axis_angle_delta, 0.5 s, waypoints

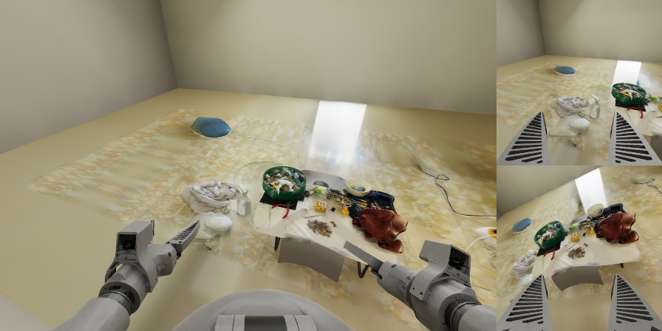R 339 -281 236, 77 -2 -64, -33 -87 -37, 119. L 408 242 289, 93 -2 -36, -2 -100 0, 119. Base. Camera 38 26 736, 83 2 -56, 1 -100 -2

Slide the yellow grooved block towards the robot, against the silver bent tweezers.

right position: 0.0 0.0 0.0
left position: 0.0 0.0 0.0
base: 2.4 0.0 1.9
